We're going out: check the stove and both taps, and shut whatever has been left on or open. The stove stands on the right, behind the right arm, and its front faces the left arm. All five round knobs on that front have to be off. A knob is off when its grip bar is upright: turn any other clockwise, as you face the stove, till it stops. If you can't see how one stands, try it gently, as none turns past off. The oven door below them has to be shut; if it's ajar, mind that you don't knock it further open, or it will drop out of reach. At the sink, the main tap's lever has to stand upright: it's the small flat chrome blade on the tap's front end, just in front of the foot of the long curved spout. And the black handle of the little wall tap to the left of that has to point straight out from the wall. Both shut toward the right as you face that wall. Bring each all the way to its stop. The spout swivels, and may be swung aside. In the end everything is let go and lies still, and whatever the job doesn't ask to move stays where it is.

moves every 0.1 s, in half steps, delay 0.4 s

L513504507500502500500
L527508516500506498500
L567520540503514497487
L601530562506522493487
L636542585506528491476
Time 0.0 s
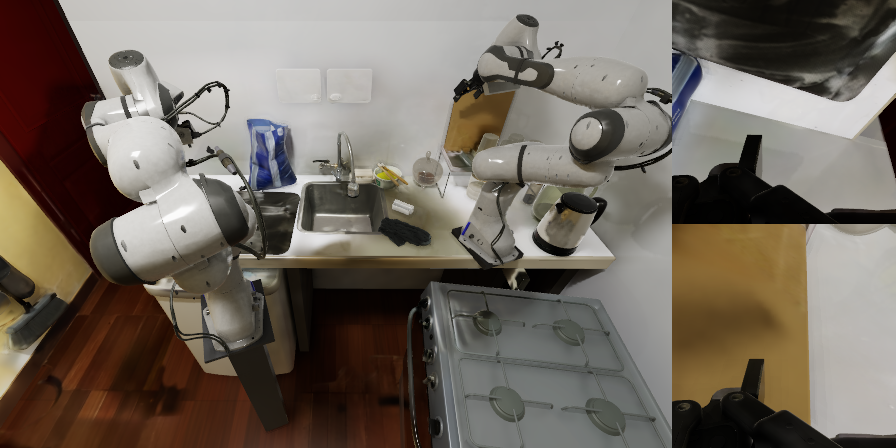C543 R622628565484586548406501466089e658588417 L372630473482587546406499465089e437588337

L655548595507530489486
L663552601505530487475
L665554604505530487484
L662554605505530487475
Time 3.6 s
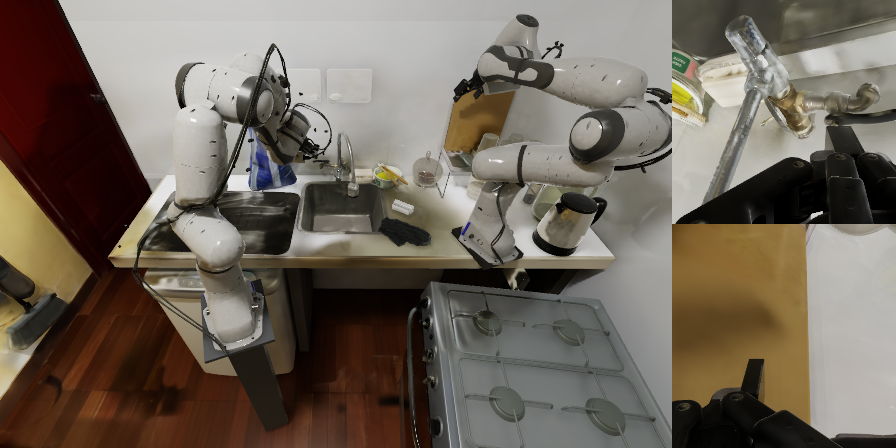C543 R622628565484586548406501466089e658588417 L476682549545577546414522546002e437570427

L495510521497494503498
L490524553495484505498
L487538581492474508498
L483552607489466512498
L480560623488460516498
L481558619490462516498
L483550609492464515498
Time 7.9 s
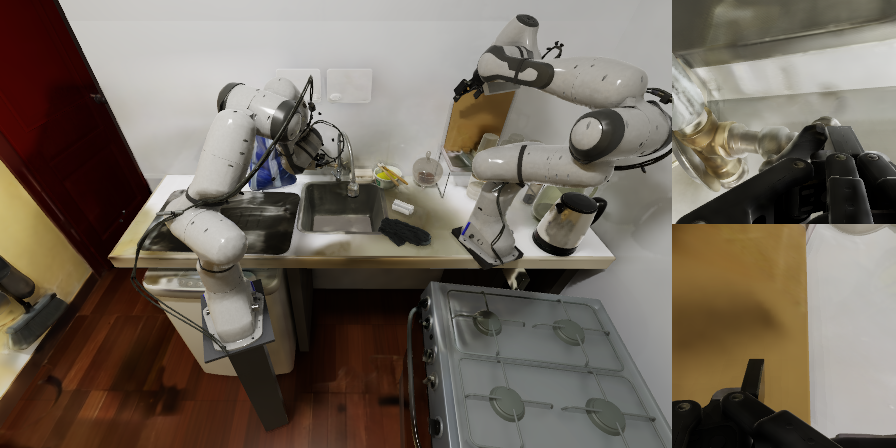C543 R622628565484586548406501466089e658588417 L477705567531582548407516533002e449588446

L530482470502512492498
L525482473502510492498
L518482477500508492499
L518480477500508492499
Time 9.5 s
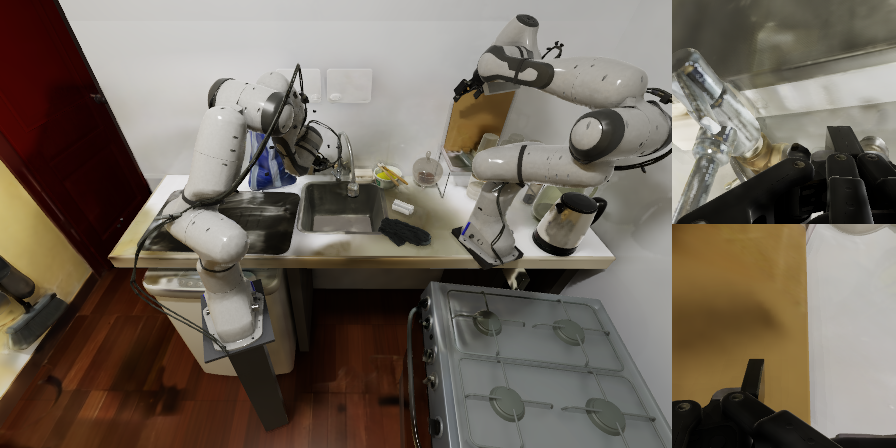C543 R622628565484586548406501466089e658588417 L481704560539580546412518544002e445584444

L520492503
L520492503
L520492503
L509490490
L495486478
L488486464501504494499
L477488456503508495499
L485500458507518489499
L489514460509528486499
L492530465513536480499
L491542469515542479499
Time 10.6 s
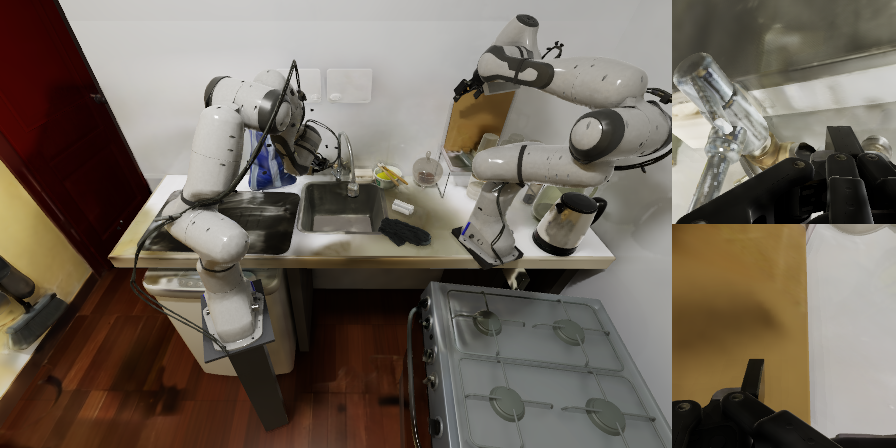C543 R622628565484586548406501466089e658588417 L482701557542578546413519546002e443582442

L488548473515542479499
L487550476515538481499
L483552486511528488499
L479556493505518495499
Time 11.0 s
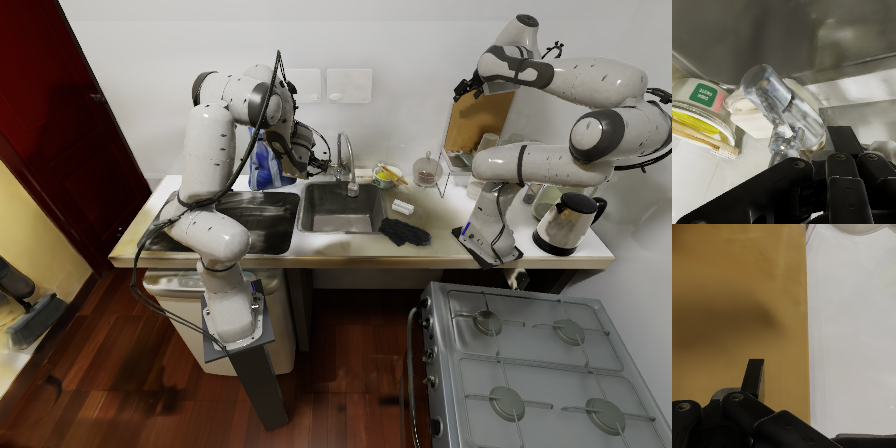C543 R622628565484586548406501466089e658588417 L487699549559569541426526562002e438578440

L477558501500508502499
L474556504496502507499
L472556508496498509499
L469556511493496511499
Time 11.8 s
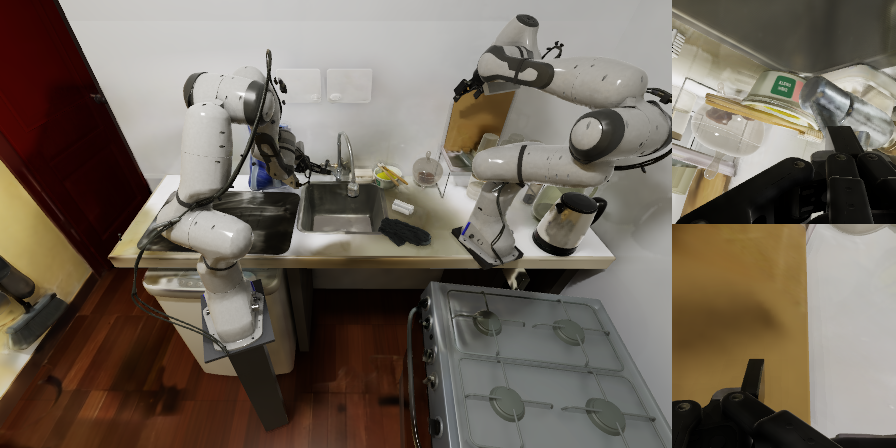C543 R622628565484586548406501466089e658588417 L491699543579553530450528582002e433579444

L487522511498498508499
L496508507
L501498502
L502494499
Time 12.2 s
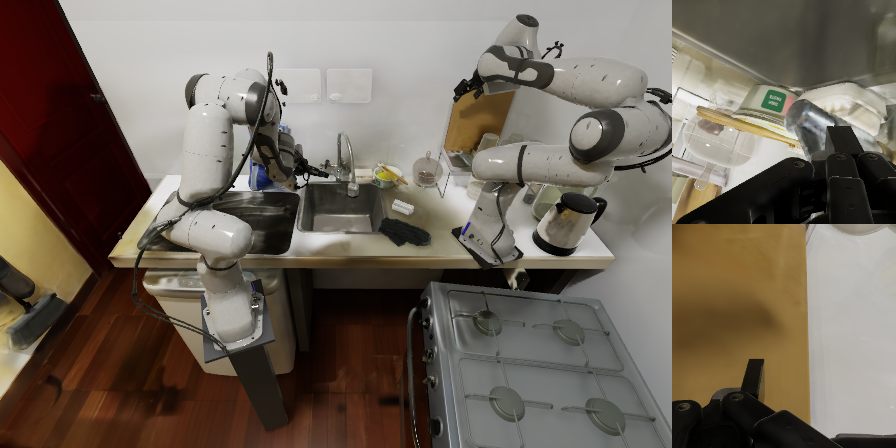C543 R622628565484586548406501466089e658588417 L487704544578555531448529580002e433581445

L503494497
L503496495
L501496494
L501496496
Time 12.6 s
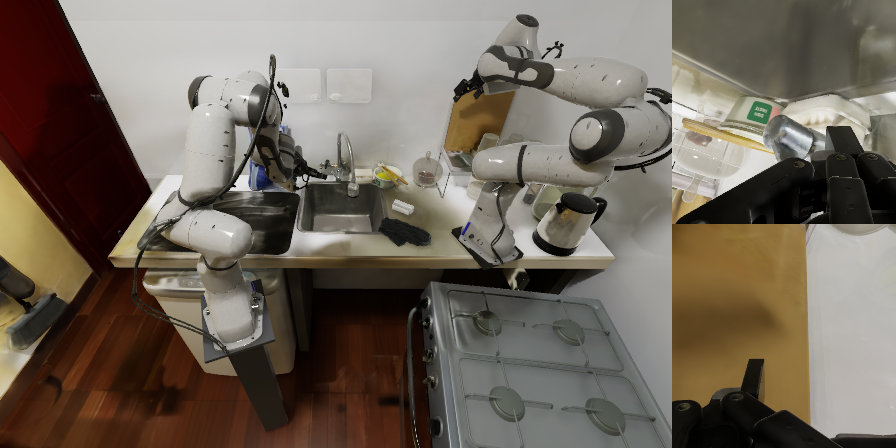C543 R622628565484586548406501466089e658588417 L486706546576557531447527580002e434582447

L499496496
L499496498
L497496497
L499496496
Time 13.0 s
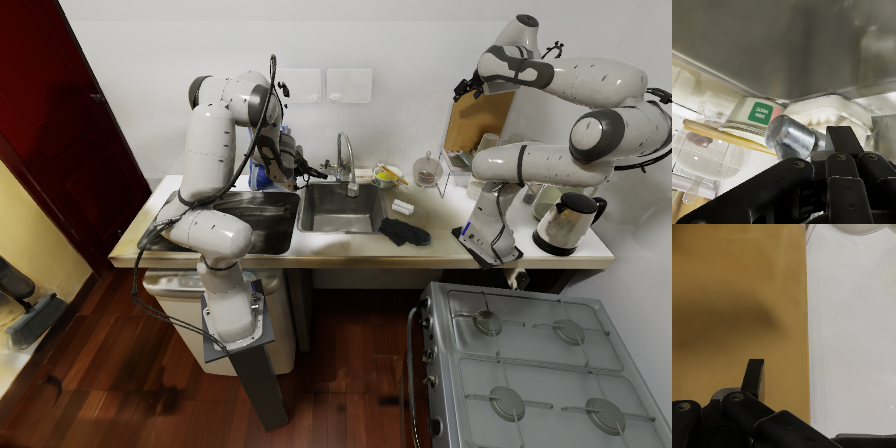C543 R622628565484586548406501466089e658588417 L486706545576558531447527580002e434582447

L499496496
L499498496
L499498494
L499500494
L499500496
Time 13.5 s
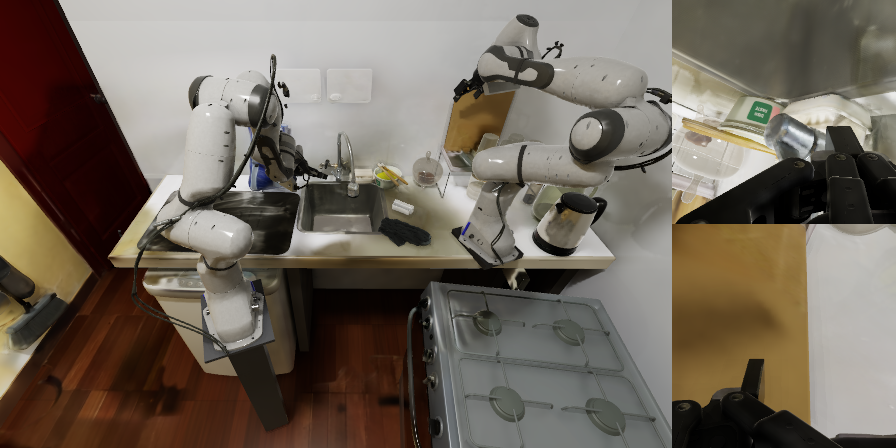C543 R622628565484586548406501466089e658588417 L486706546576558531446528580002e434582447

hold
hold
hold
hold
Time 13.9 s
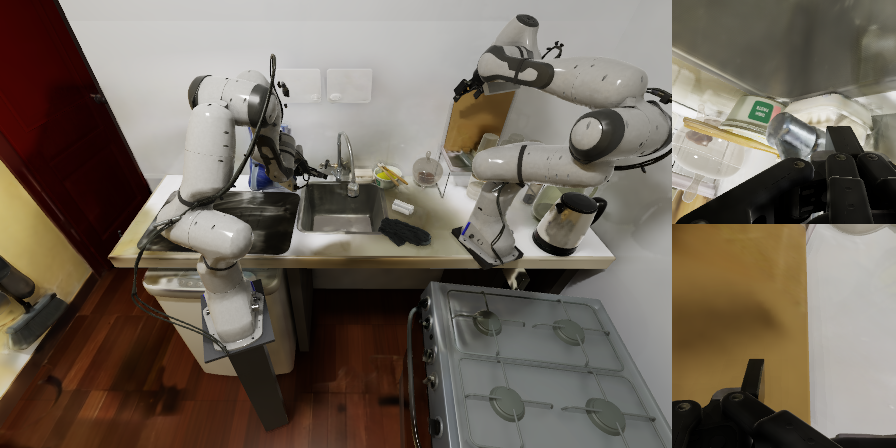C543 R622628565484586548406501466089e658588417 L486706545576558531446528580002e434582446

L511500505
L523498507
L535494510
L542490516
L541484518
L538478515
L536478514
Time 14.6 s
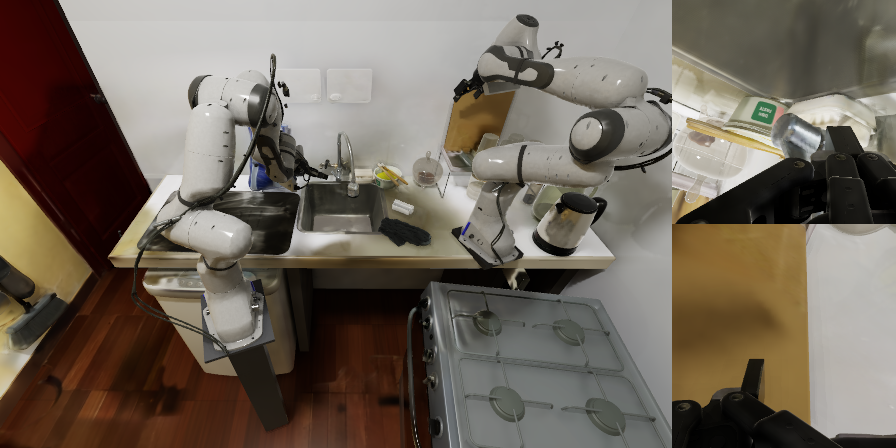C543 R622628565484586548406501466089e658588417 L487705544576558530447528580002e435582446

L534478512
L539482511
L541484509
L537488511
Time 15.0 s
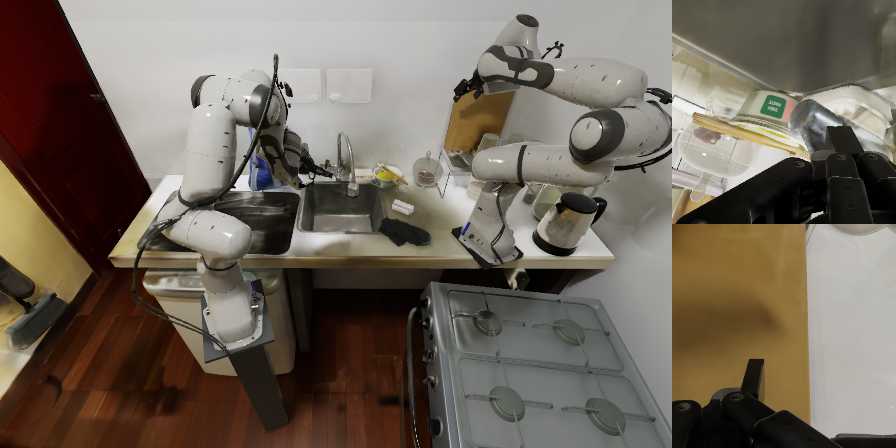C543 R622628565484586548406501466089e658588417 L492703545576558530447528580002e436581445

L533490510
L524492510
L518494510
L516496512
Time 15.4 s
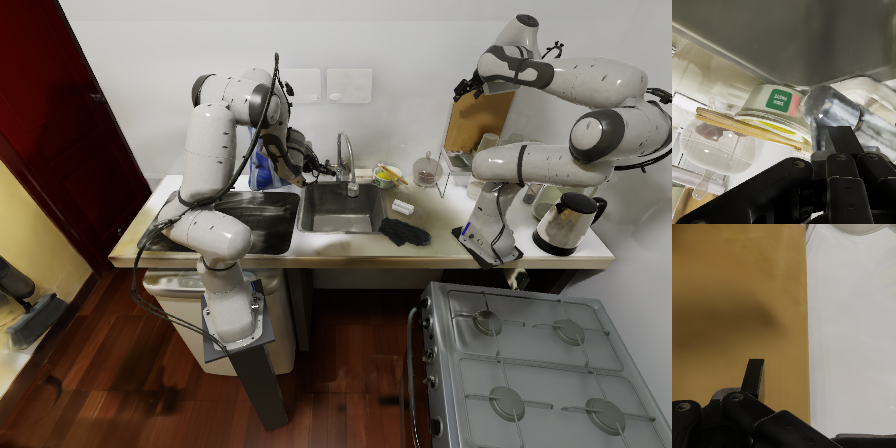C543 R622628565484586548406501466089e658588417 L496701545575559530447527580002e437581444

L516496512
L516496512
L516496510
L516498510
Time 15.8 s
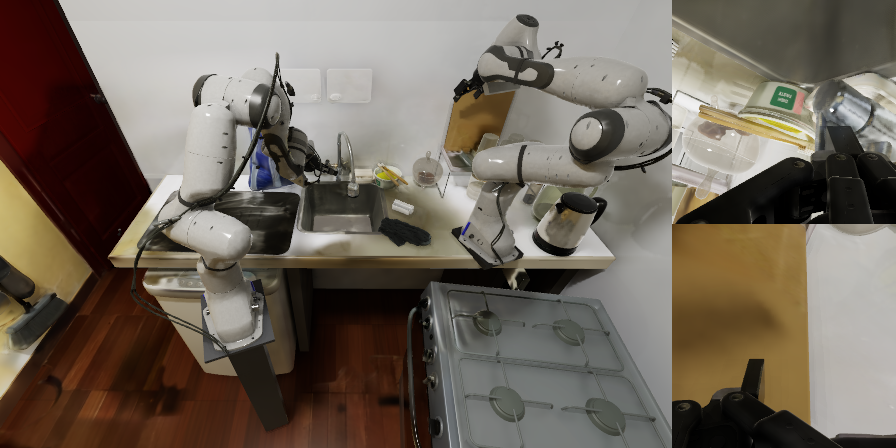C543 R622628565484586548406501466089e658588417 L497701545575559530447527580002e437581444

L515498508
L515498508
L515498508
L515498508
L515498506
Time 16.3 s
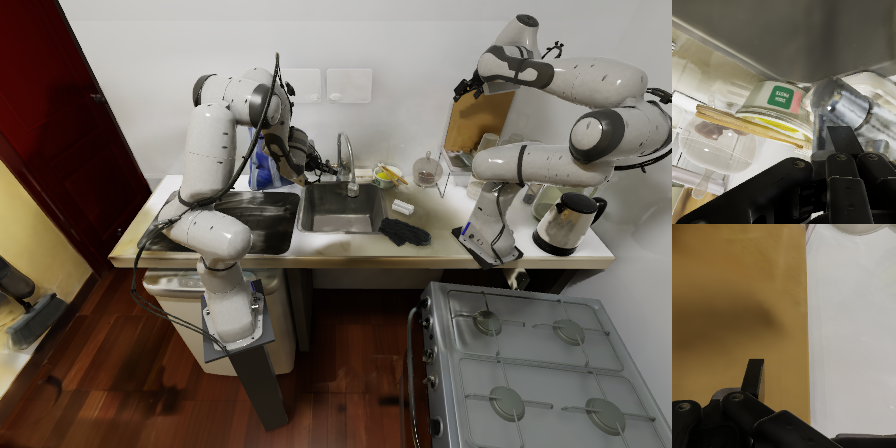C543 R622628565484586548406501466089e658588417 L497700545575559531446527580002e437581444

L515498506
L515500506
L515500506
L515500506
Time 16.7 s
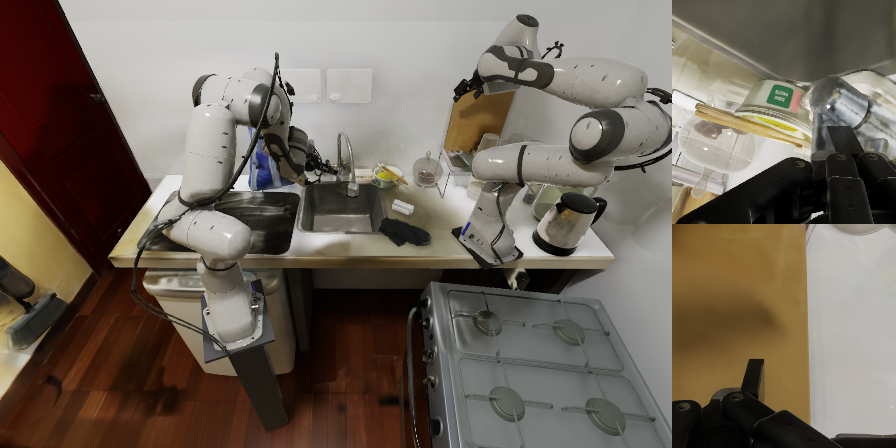C543 R622628565484586548406501466089e658588417 L497700545575559531446527580002e437581444

L500490502
L484482498
L451462489
L417446479
L390442452493496494499
L375444426487492493499
L377454385476482490499
L384460352468476486499
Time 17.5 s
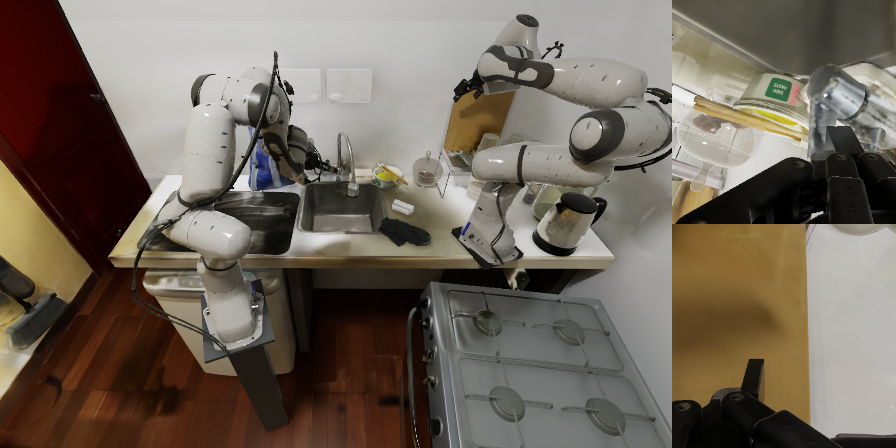C543 R622628565484586548406501466089e658588417 L496698547575558532446527580002e436579443

L393466321460470485499
L398466302455466481499
L419472299449466480499
L441476302447470482499
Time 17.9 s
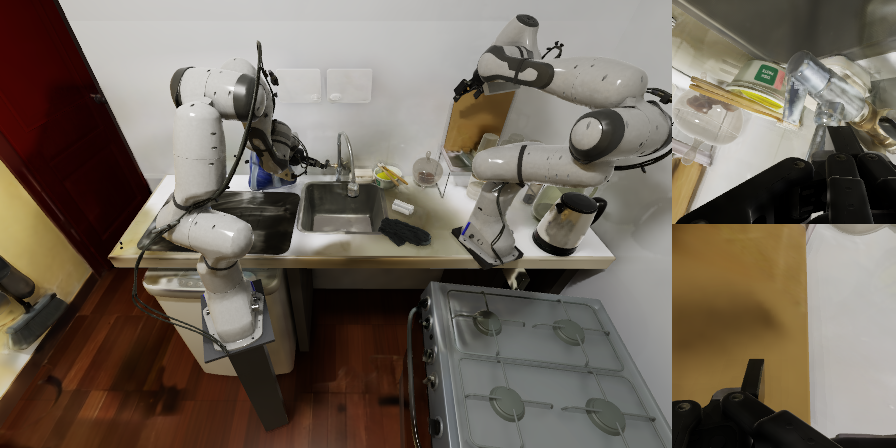C543 R622628565484586548406501466089e658588417 L482691542574558534441533573002e429573435

L480488311442476483499
L511498320440482484499
L554512328434492485499
L590522334430498484499
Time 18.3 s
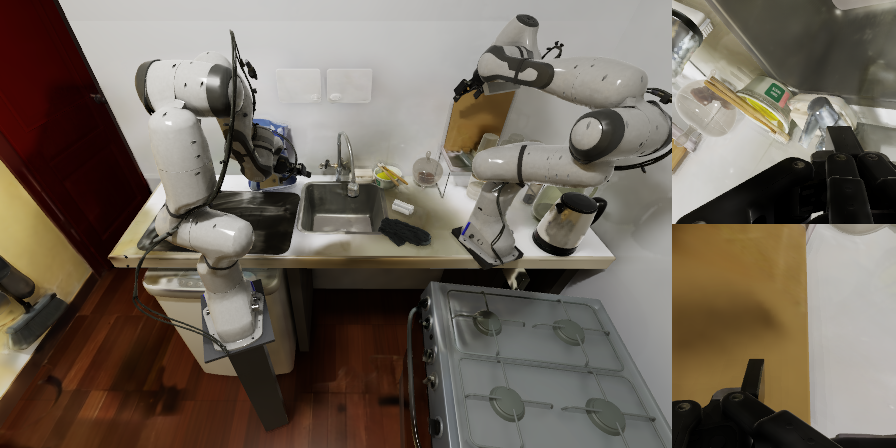C543 R622628565484586548406501466089e658588417 L470687519573559533433553552002e421564419

L615530338424504482499
L627536342422508484499
L628542345419508485499
L625550348419508485499
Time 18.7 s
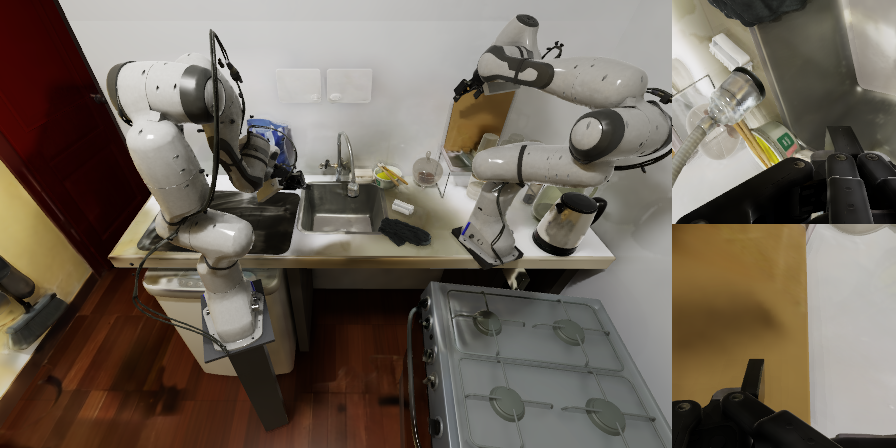C543 R622628565484586548406501466089e658588417 L474687496576561522435571526002e417561405

L617558348418502489499
L612560351418496491499
L601566347419488496499
L592568343420484498499
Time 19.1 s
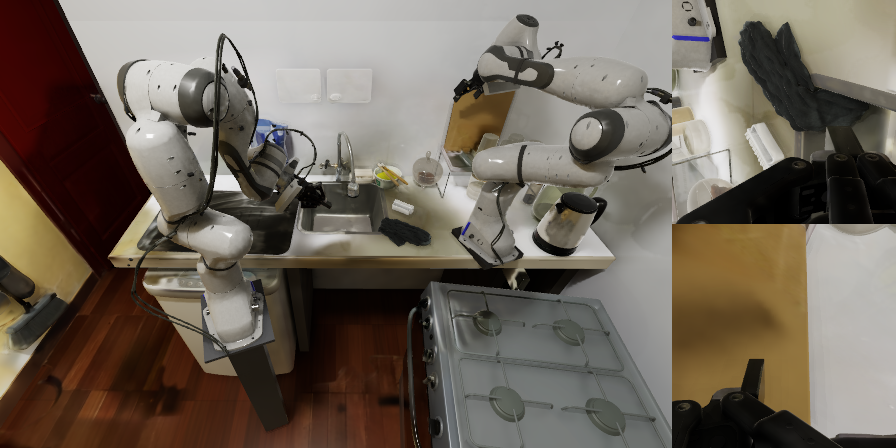C543 R622628565484586548406501466089e658588417 L495691473582558496442582498002e421561406

L573572336421478504499
L557576333422474511499
L534580327426470518499
L518580324429468523499
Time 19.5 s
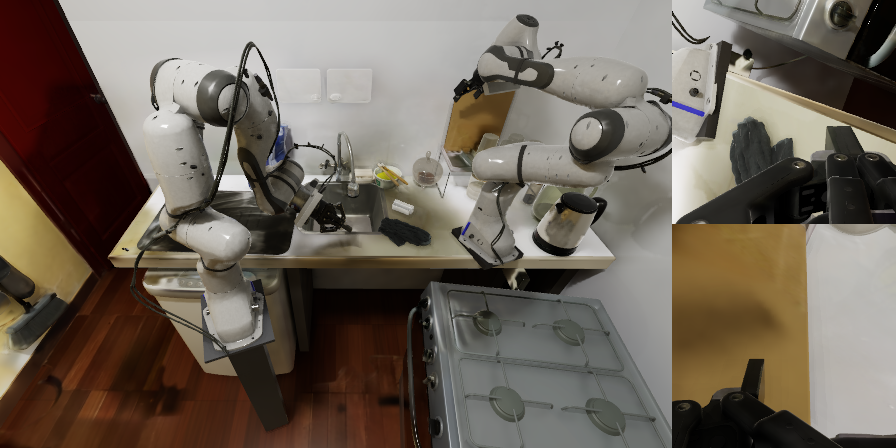C543 R622628565484586548406501466089e658588417 L513698449584548474445576464002e430564414

L506580323431466525499
L499580325434464528499
L493576342440466527499
L492572357445468526499
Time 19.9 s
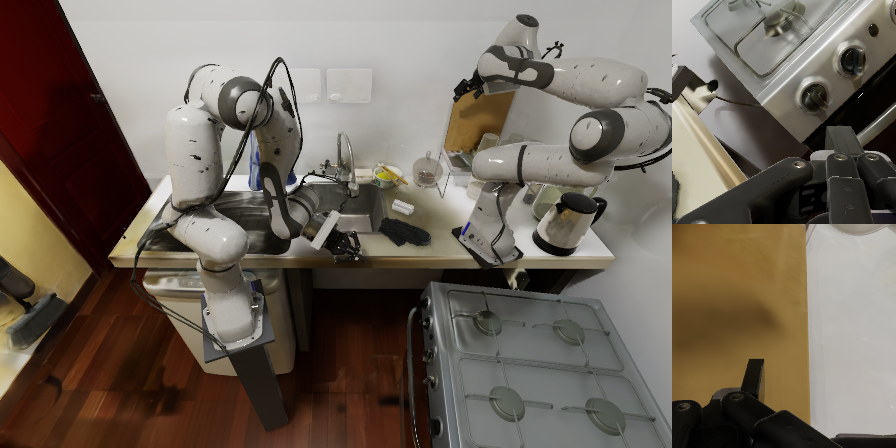C543 R622628565484586548406501466089e658588417 L524709423585541467448551431002e442569421

L492562385454474522499
L490556409463476520499
L493544443474482515499
L494534464483486510499
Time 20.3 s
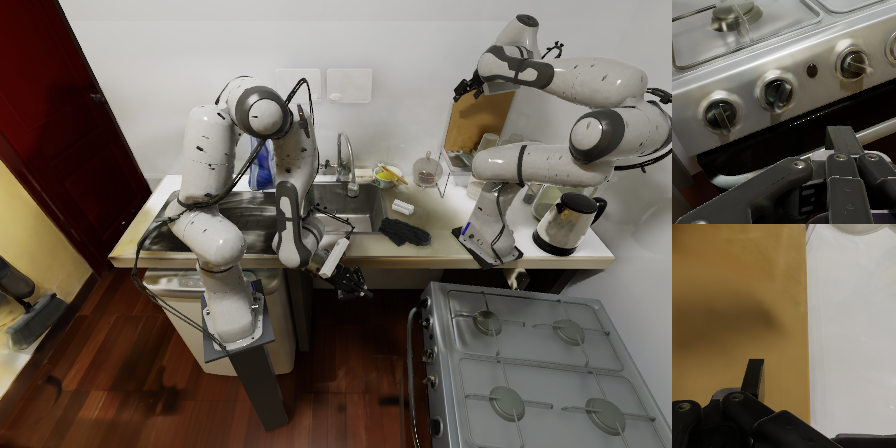C543 R622628565484586548406501466089e658588417 L526720395584542466457516411002e453576424

L495524487492492506499
L492516498499494504499e509516514
L492510506e502508511
L490508508
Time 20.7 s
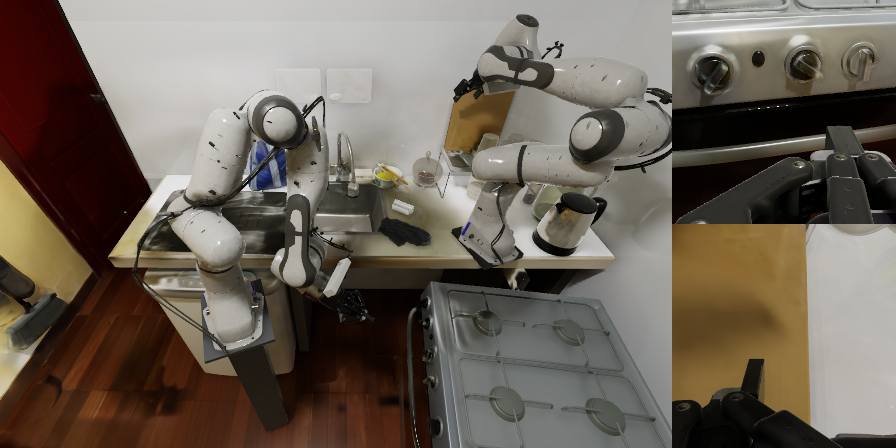C543 R622628565484586548406501466089e658588417 L526726380584543466465493406002e462583427

L487508511
L487508513
L485508511
L486506507
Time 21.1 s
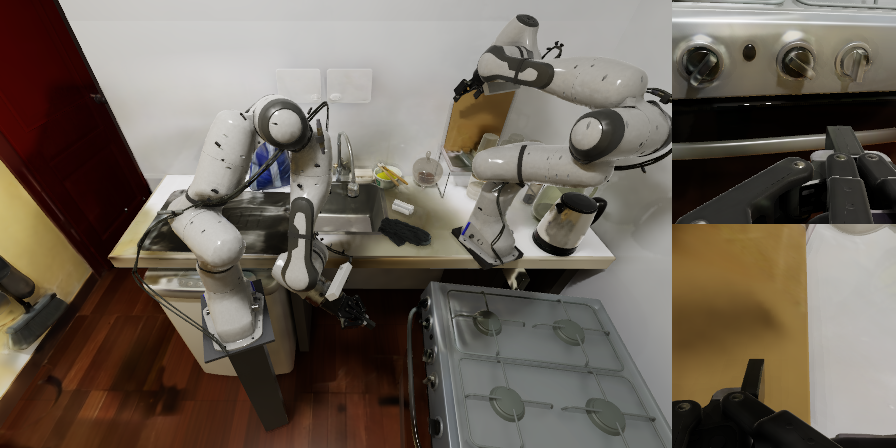C543 R622628565484586548406501466089e658588417 L527728377584543466467489406002e464585429

L487506505
L491504504
L495502503
hold
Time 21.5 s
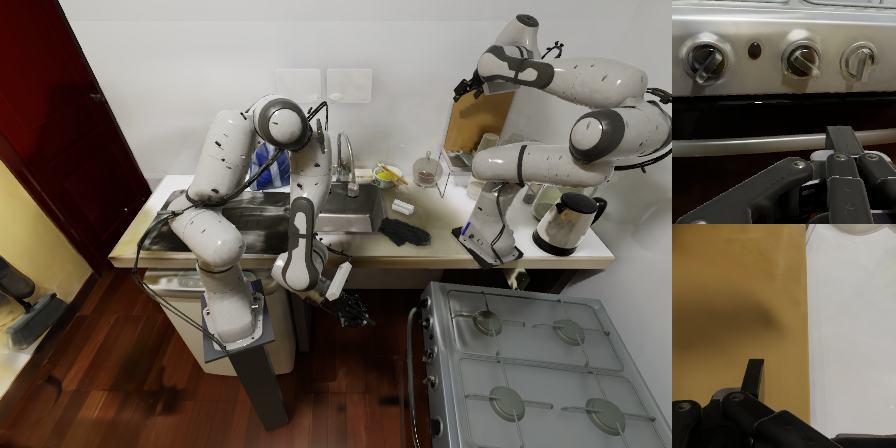C543 R622628565484586548406501466089e658588417 L526728378584543467469489406002e463585429

hold
hold
hold
hold
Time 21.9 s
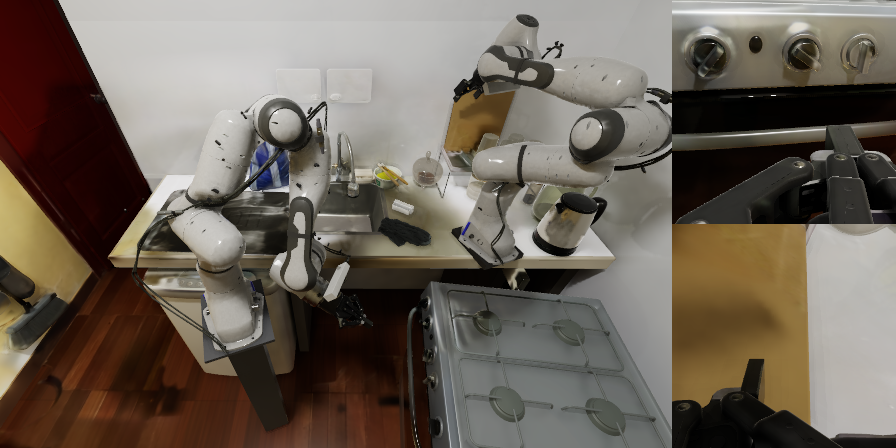C543 R622628565484586548406501466089e658588417 L525729379584544468469491405002e463585430

L510502502485496501499
L518506504472490504499
L539514511440476511514
L556520515412466515505
L570528518394458516508
L578534518383454518500
L581536515377452519509
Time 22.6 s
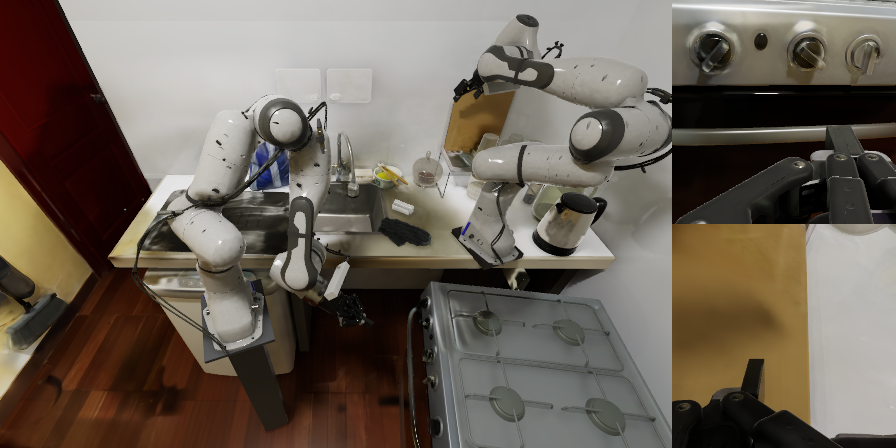C543 R622628565484586548406501466089e658588417 L525729380584544469472485405003e463587431

L584536511375452518500
L586534512375452516508e479650608
L586534512375452516500e474650597
L585534514375452516509
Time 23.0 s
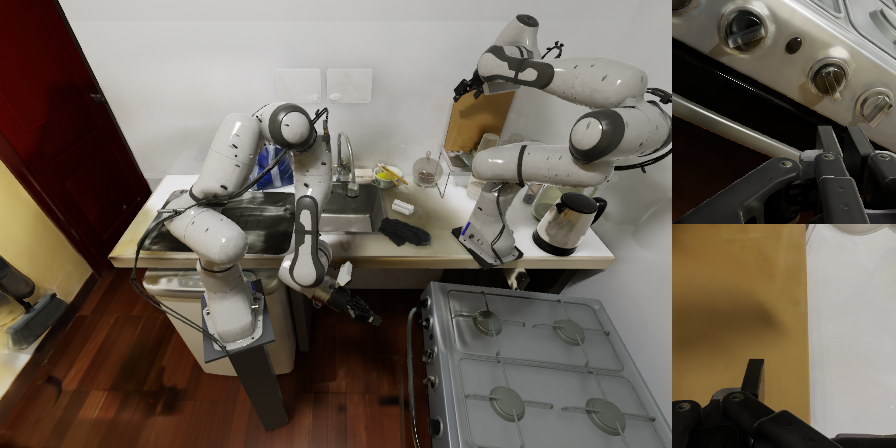C543 R622628565484586548406501466089e658588417 L533732384587537468496440420012e463596442

L583534513373452518505
L583536513373454518509
L583534513375454518505
L579534514383456516508
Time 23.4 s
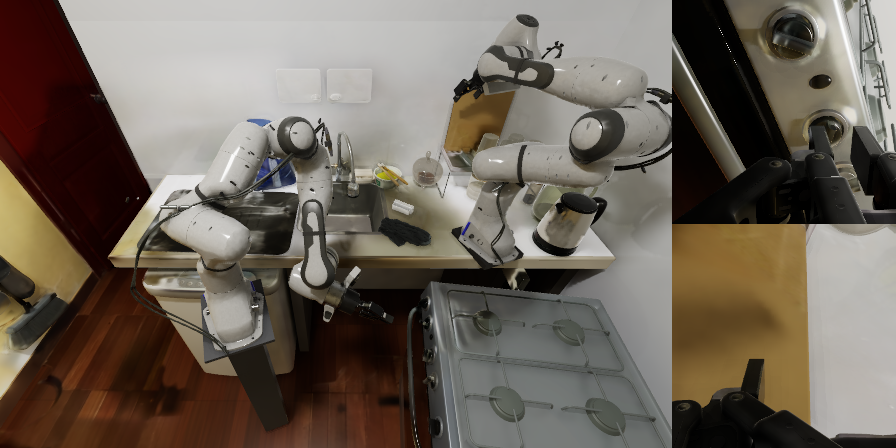C543 R622628565484586548406501466089e658588417 L544737388592528472519407469021e461613455

L573532515392458516500
L559528512415468513505
L546522506434476511500
L532514503457486507500
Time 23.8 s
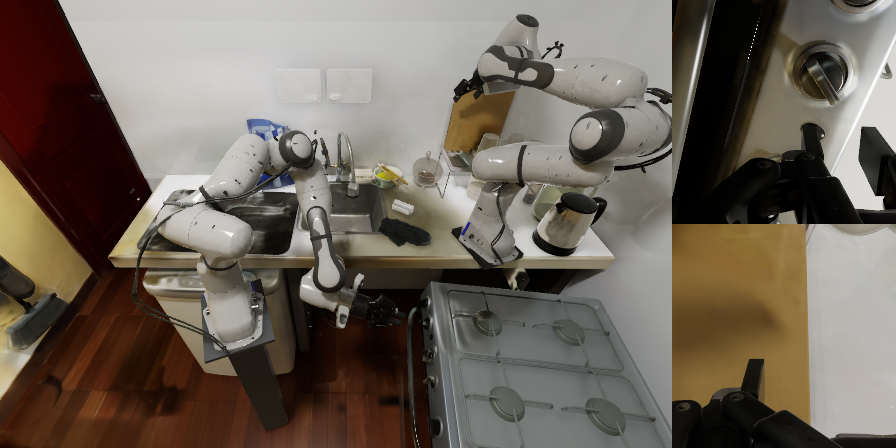C543 R622628565484586548406501466089e658588417 L554741391596523481528410532030e457630463

L521508499472492504500e505518497
L515504497481496502500e507506496
L511502496487498503500
L511500496489498502500
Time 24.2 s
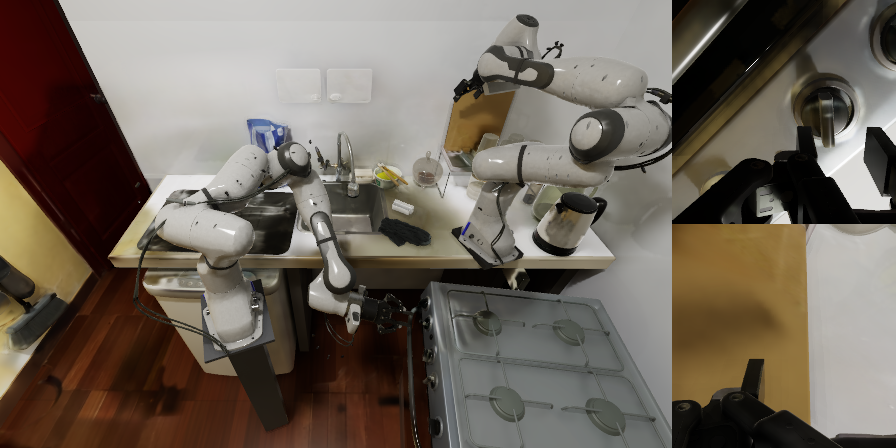C543 R622628565484586548406501466089e658588417 L561745393597522488525431568035e453642466

L512500494489500502500
L510500494492500500500
L508502494
L505502495
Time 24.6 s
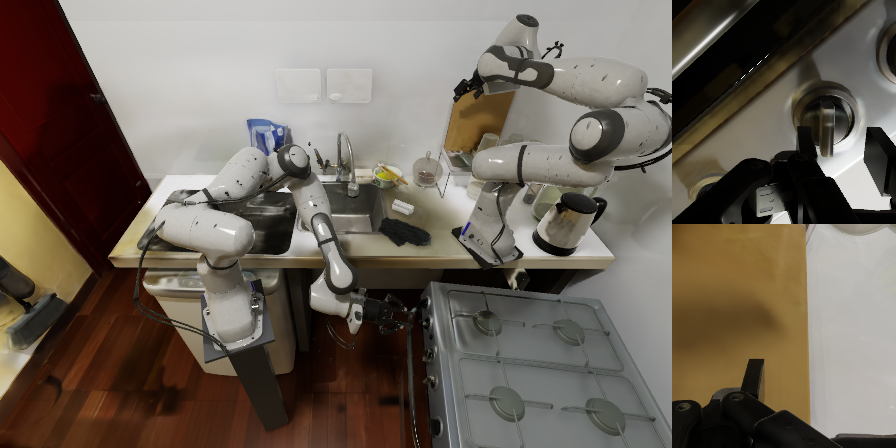C543 R622628565484586548406501466089e658588417 L562746394597523489523435573035e453644467

L503502497
hold
hold
hold
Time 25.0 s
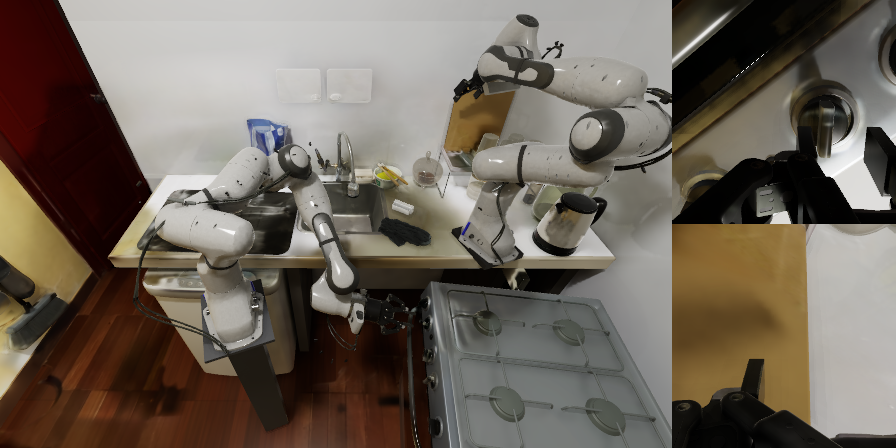C543 R622628565484586548406501466089e658588417 L563745393597522489523438575035e454644466

hold
L510502500
L523506497
L534508496
L539510493e538498478
L535510492e540492476
L527508492
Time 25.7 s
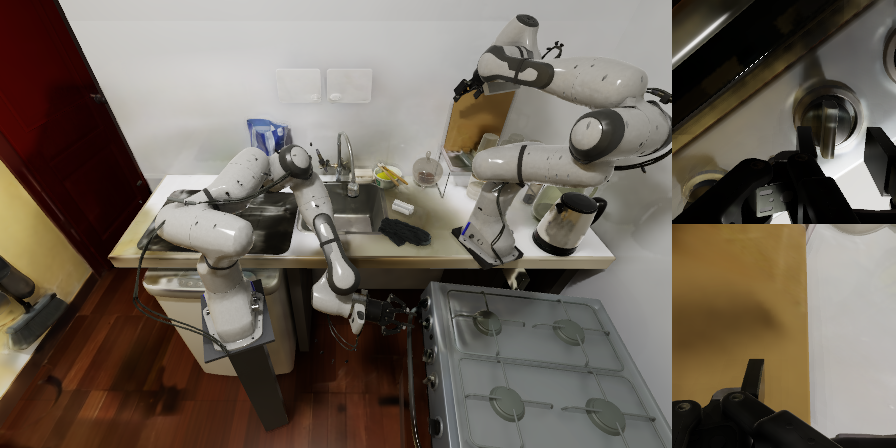C543 R622628565484586548406501466089e658588417 L564746393597522488523438575035e455645466

L517504498502502500480
L507502504502500500480
L501502506502500500482
L499500506502500500492
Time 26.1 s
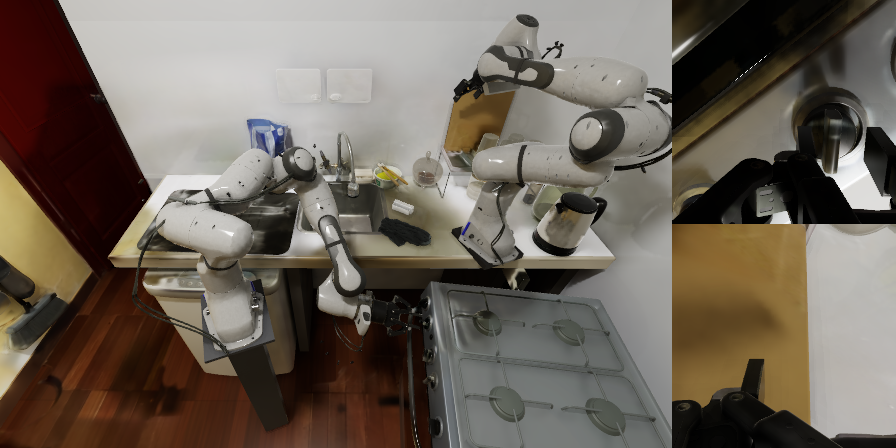C543 R622628565484586548406501466089e658588417 L569747392597523488523439575035e458645464

L499502504
L501502504
L501502504
L501502504
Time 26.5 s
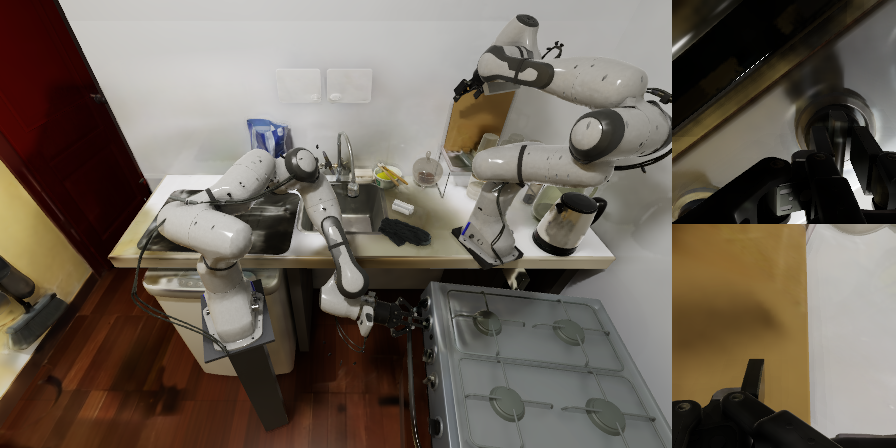C543 R622628565484586548406501466089e658588417 L570747392597522488524438575019e460645463

L501502504
L501502504
L501502504
L501502504
L501502504
L501502504
L501502504
L501502504e505494497
L501502504504500499500e505494497
L501502504511502498500e505494497
L501502504517504498500e505494497
L499502504523506497500e505494497
L499502504531508497500e505494497
L499502504538508496500e505494497
L499502504542510495500e505496497
L501502502548510495500e505496497
L501502502553512494500e505496497
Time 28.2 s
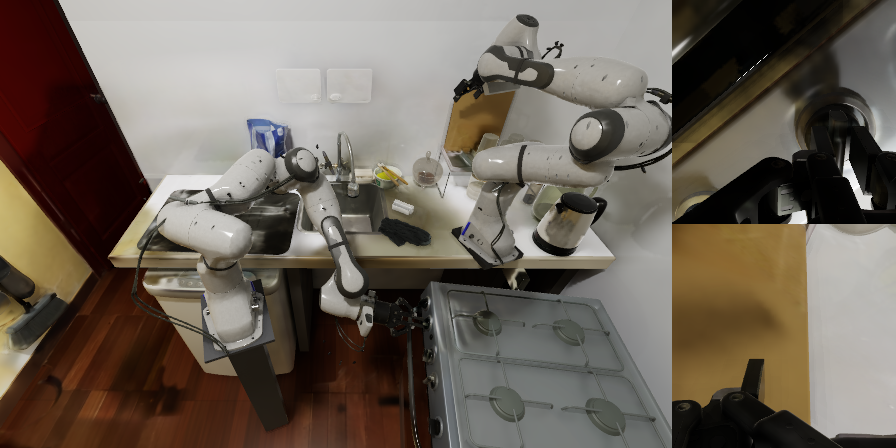C543 R622628565484586548406501466089e658588417 L570747392597523488524435572019e460645463

L501504502555512492500e505498497
L501504502559514493500e505498497
L500504502563514492500e505498497
L500504500565514493500e505498497
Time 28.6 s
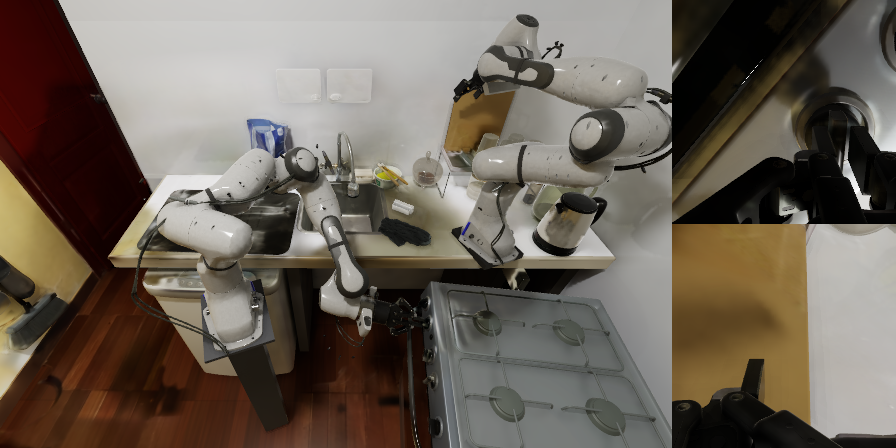C543 R622628565484586548406501466089e658588417 L570747392597523488525422558017e460644463

L500504500570516491500e505500497
L500504500572516492500e505500497
L500504500574516490500e505500497
L500504500574516490500e502502499
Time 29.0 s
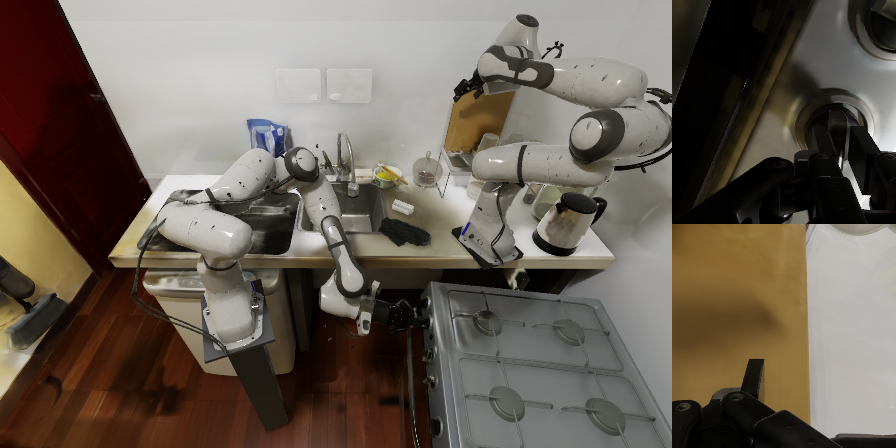C543 R622628565484586548406501466089e658588417 L570747392597523488525409533017e460644463

L500504500576518491500e502502499
L499504498578518491500e502502499
L499506498578518491500e502504499
L499506498578518491500e502504499
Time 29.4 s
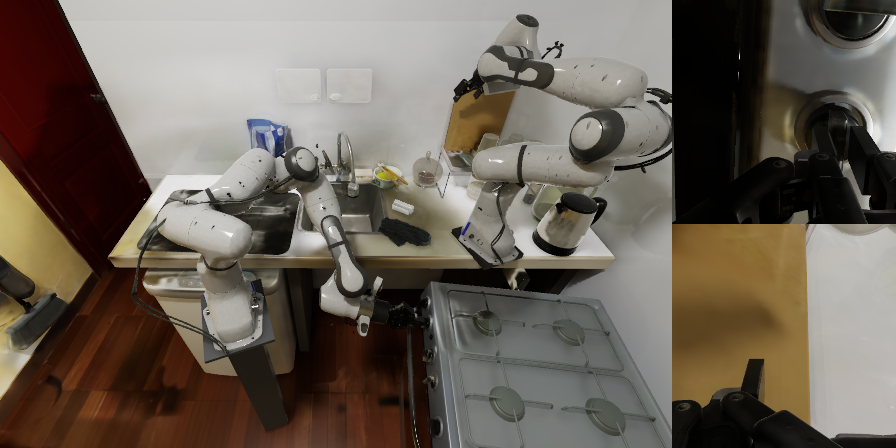C543 R622628565484586548406501466089e658588417 L570746392597522488523403500017e460644463

L499506498578518491500e502504499
L499506498578518489500e502504499
L499506498578518491500e502504499
L499508498578518491500e502504499
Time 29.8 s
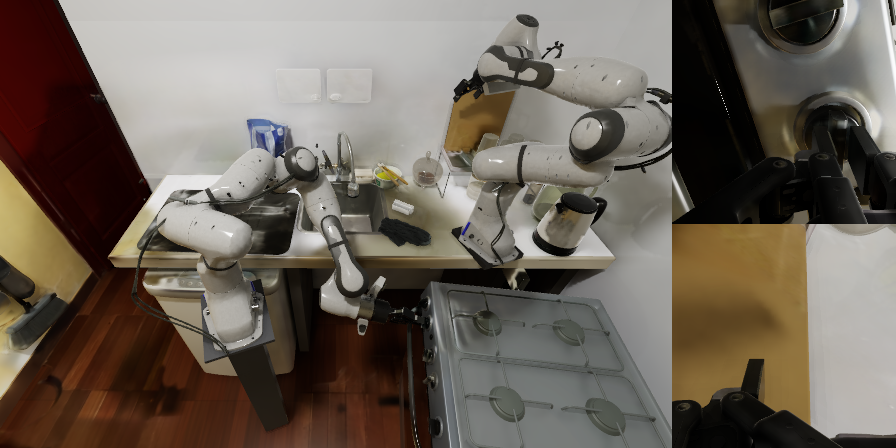C543 R622628565484586548406501466089e658588417 L570746392597522488517408464017e460644463

L499508498578518491500e502504499
L497508497576518491500e502506499
L497508497574516490500e502506499
L497508497572516492500e502506499
